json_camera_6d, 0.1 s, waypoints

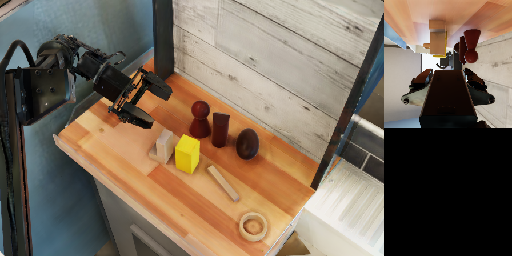R -56 -32 735, 84 55 7, 42 -72 56, 54. Camera 672, 0 -58 -81
{"arm": {"position": [-0.056, -0.032, 0.735], "rotation": [-0.355, 0.436, 0.827, 0.420, -0.716, 0.558], "gripper": 0.054}}

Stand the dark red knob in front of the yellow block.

{"arm": {"position": [-0.022, -0.048, 0.743], "rotation": [-0.441, 0.362, 0.821, 0.430, -0.718, 0.547], "gripper": 0.055}}
